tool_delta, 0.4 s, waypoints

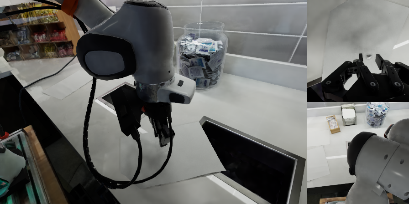R -17 363 290, -1 100 0, -38 -1 93, 37. Camera 404, -6 61 79, 99 11 0

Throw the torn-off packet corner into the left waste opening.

R494504528501500500499
